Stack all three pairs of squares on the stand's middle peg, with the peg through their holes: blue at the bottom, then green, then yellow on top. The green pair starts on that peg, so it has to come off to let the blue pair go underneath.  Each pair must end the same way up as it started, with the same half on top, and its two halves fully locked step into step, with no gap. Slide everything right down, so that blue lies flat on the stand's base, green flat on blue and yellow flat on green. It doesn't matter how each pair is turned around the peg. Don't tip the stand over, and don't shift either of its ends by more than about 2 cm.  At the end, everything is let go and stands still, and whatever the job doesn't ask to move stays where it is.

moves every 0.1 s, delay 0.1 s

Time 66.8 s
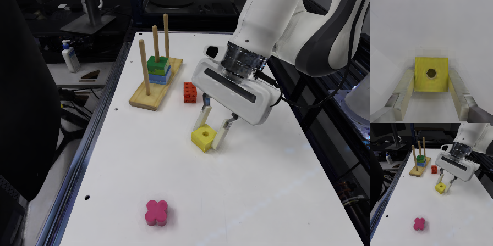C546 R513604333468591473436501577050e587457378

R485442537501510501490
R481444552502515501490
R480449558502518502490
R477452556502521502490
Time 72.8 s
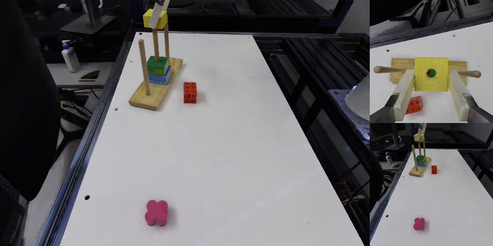C546 R479558399458590511522498597050e608447386

R500549495497498498490
R503561494496498496490
R507561493495498494490
R510571492494498492490
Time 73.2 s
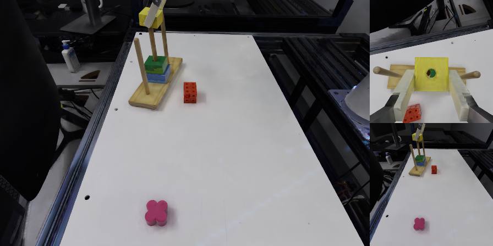C546 R476558400452587515523496597050e607448385

R513571491493498490490
R516571491493498489490
R518571490493497488490
R520571489493497488490
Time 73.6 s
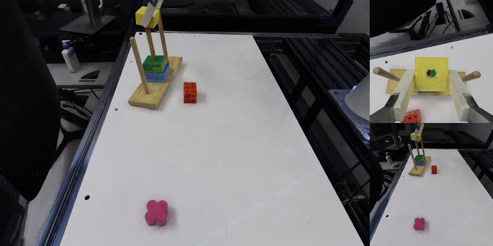C546 R474558400450585515523496597050e605448386

R521571489493497488490
R521571489493498487490
R521571489493498487490
R521571489493498487490
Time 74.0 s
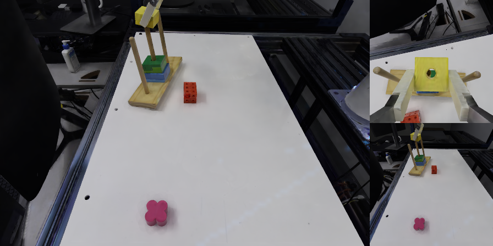C546 R474558400449585515523496597050e605448386

R521571489493498487490
R521571489493498487490
R521571489493498487490
R521571489493498487490
R521571489493498487490
R500500500500500500490
hold
R500499500
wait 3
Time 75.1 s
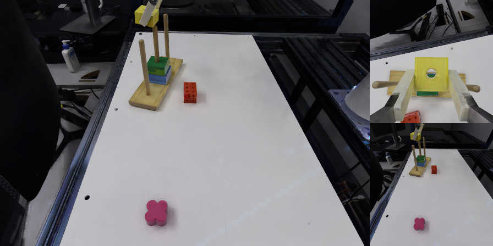C546 R474557400449585515523496597050e606448386

R501502500
R501500499496499493490
R502499499493498486490
R500498499493497488490
R494497498494496493490
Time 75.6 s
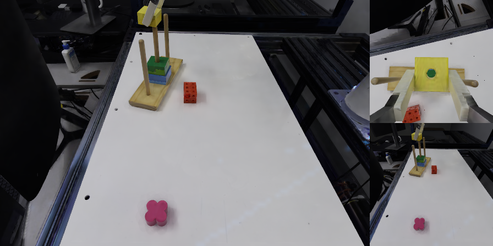C546 R476557401456589514524496597050e607448386

R491502497495497497490
R492507496495497498490
R492507495495497499490
R491506495495497499490
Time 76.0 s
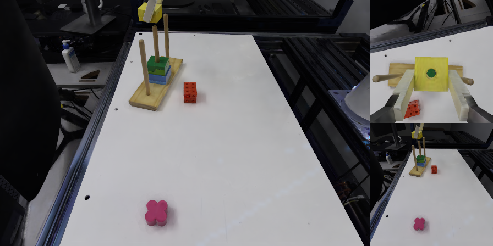C546 R476556401459590513523497597050e607448387

R492504496496497499490
R494503498498498499490
R496501499
hold
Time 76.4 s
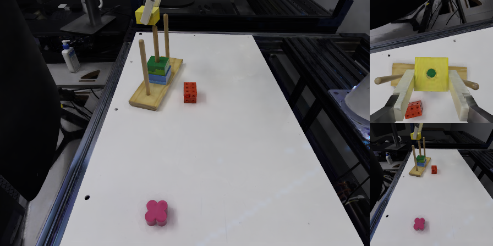C546 R474557400459591509521500598050e606449390

R500499498
R501498498
R502498499
R502498500
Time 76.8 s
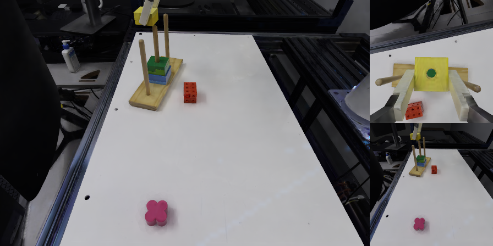C546 R473557400459591508520501598050e605450391

R503498502
R503498503
R503498503
R503498503
R503498503
R502499502
R502500501
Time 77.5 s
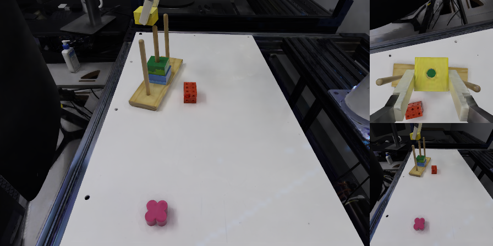C546 R474557400459591508520500598050e606450390

R502501500
R502502499
R502502498
R501502498
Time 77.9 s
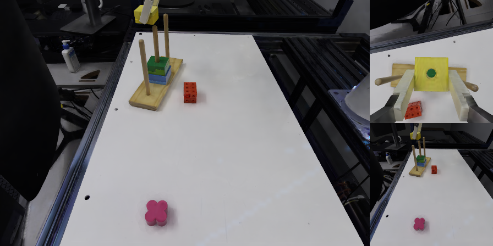C546 R474557400460591509521499598050e606449390

hold
hold
hold
hold
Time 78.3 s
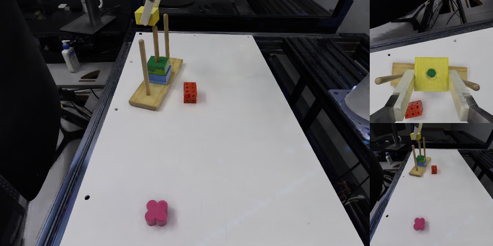C546 R474557400460591509521499598050e606449390

R504494497499502501490
R508489495499503501490
R510491494500503502490
R511495494501503502490
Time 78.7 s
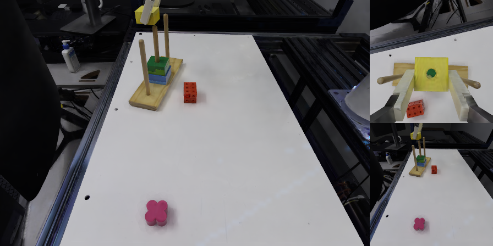C546 R475556399460591509523501597050e606449388

R511500495500503502490
R510504496
R508506496499502501490
R505504498
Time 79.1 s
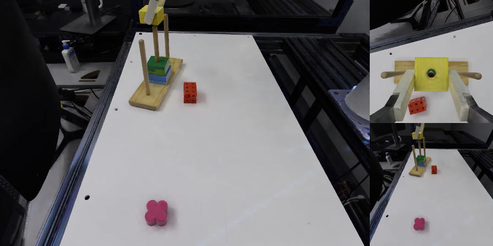C546 R478556397460591511526500597050e608447384

R502502499
hold
R498499501
R498499501
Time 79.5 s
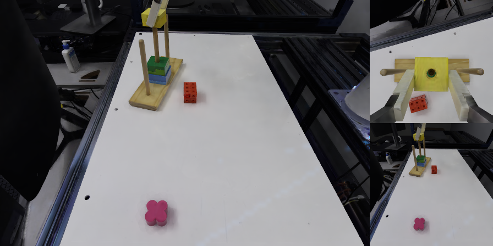C546 R479557397461591511527500596050e608446384

R498499501
hold
hold
hold
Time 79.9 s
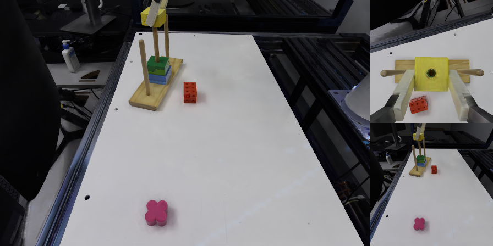C546 R479557397460591511527501596050e609446384

hold
hold
hold
hold
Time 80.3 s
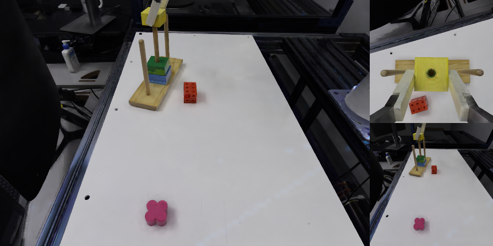C546 R479557397459591511527501596050e609446384

hold
hold
hold
hold
hold
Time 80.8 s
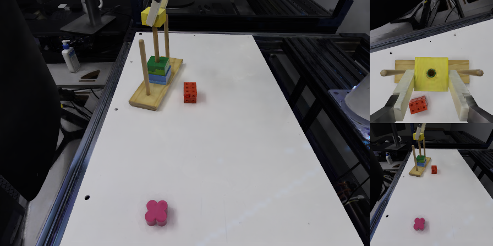C546 R479557397459591511527501596050e609446384

hold
R500504500
R500507500
R500511500
R499514500
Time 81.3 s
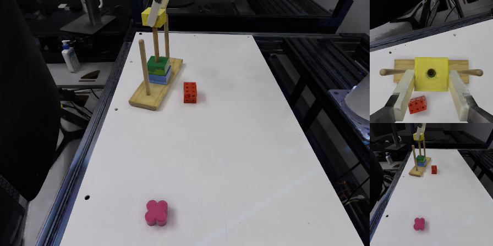C546 R479557397459591512526500596050e609446384

R497516499
R496518497
R496526496
R498536496
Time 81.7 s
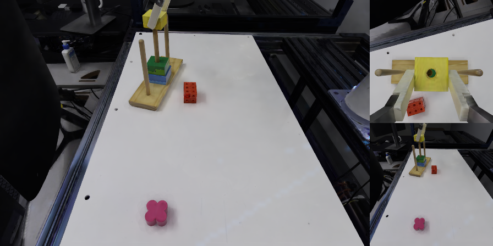C546 R479559398458590513527499596050e608447386

R500547498498500498490
R499551499497500499490
R497538498497500499490
R496534498
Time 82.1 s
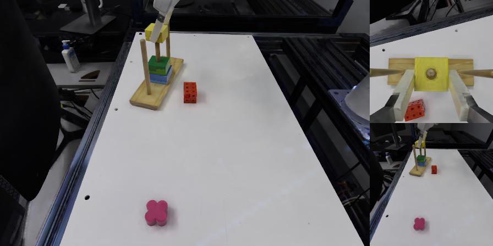C546 R480569397458590512526499596050e604450389

R494527499
R493525499
R494520499
R494519499e484509499
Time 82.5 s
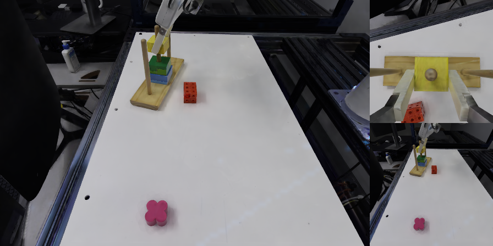C546 R480577397459590511526500597050e600453392

R494517499
R494516499
R494516499
R494515499
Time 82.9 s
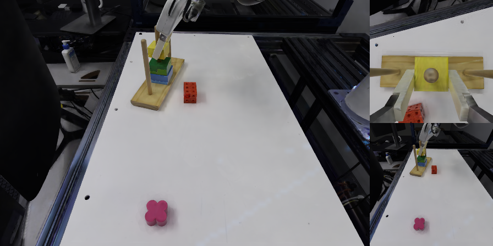C546 R481580397459591511526500597050e597455391

R494516499
R494515499
R494513499
R493510499
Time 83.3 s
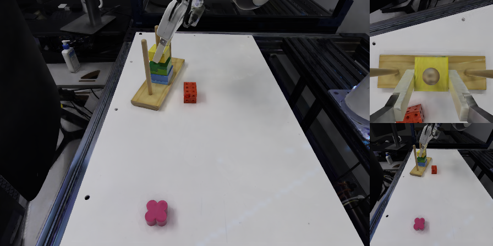C546 R481583397459591511526500597050e596456392

R493507499
R493505499
R493505500
R493504500
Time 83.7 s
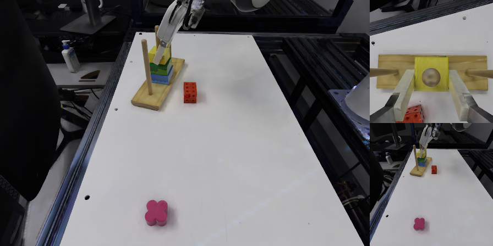C546 R481584397459591511526501597050e595456392

R494504500
R495503500
R496502500
R497500500
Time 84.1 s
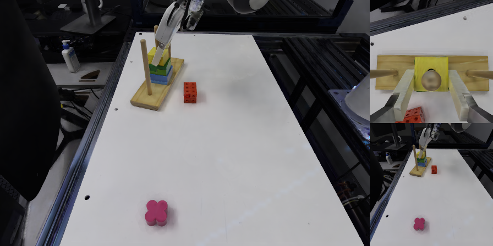C546 R480585397459591511526501596050e594457392

hold
hold
hold
hold
R501500500500500500528
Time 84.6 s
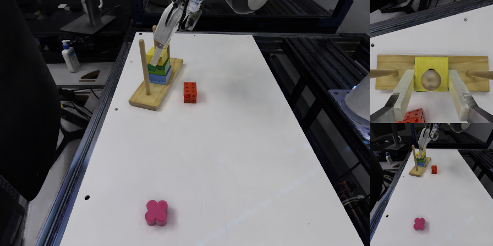C546 R479585397459591511526501596050e593457392

R501500500500500500528
R501500500500500500524
R501500500500500500505
hold
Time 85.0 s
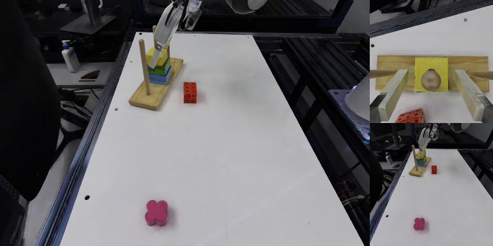C546 R479585397459591511526501596076e594457392

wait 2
R508486498
R514473497
R526457494
R539445494
R554447494502500498500
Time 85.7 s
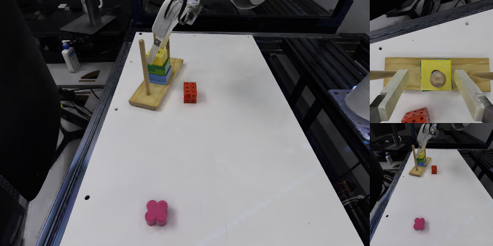C546 R478579395457590508527504596076e597455391

R565455495504500497500
R558475498505500495500
R546490503506500495500
R531501506505501496500
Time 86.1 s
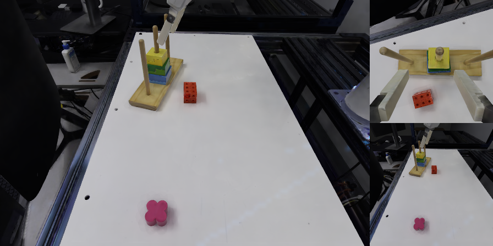C546 R488565391456590507526505596076e610445382

R520504506503501497500
R514504505
R511502505
R510501505
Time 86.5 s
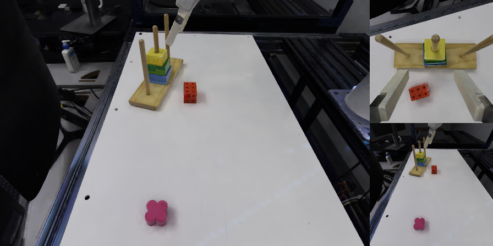C546 R492566392458590510527502596076e613443378

R507499504
R505497502
R502497500
R500498499
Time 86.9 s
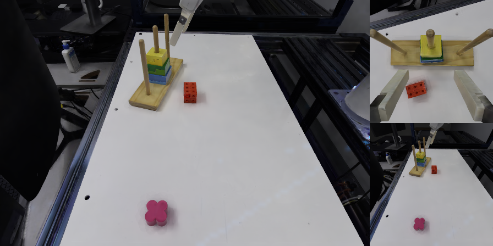C546 R495566393459591511527501596076e613443376

hold
hold
R499501499
R499501499
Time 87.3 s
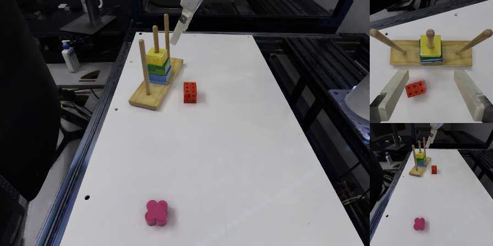C546 R495565393459590512527500596076e614443375

R499501499
R499501499
R499501499
R499501499
R499501499
R499501499
R499501499
R499501499
R499501499
R499501499
R499501499
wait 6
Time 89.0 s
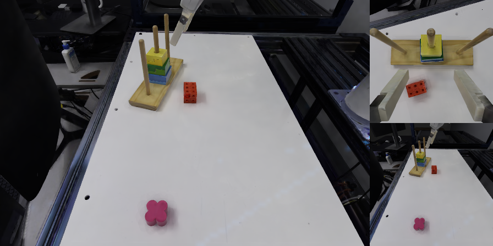C546 R495566393459591511527501596076e614443375

hold
R498499501
hold
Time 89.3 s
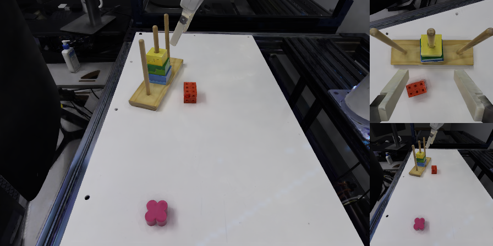C546 R495566393459591511527501596076e614443375

done
